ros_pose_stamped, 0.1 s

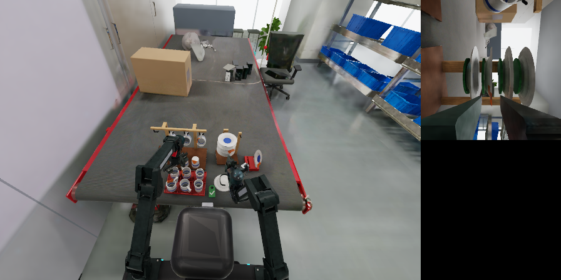R 546 -91 139, 99 15 -1, 1 0 100, 24. L 478 212 94, 4 8 -100, -77 64 1, 67. Camera -72 11 930, 69 1 -72, 6 -100 3
right_pose: {position: {x: 0.5459, y: -0.0910, z: 0.1395}, orientation: {x: 0.463, y: 0.539, z: 0.533, w: 0.459}}
right_gripper: {position: 0.0238}
left_pose: {position: {x: 0.4778, y: 0.2122, z: 0.0937}, orientation: {x: -0.423, y: 0.905, z: 0.025, w: 0.036}}
left_gripper: {position: 0.0674}

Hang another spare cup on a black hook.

right_pose: {position: {x: 0.5509, y: -0.0906, z: 0.1394}, orientation: {x: 0.464, y: 0.539, z: 0.532, w: 0.460}}
right_gripper: {position: 0.0243}
left_pose: {position: {x: 0.4791, y: 0.2211, z: 0.0968}, orientation: {x: -0.417, y: 0.908, z: 0.021, w: 0.040}}
left_gripper: {position: 0.0682}
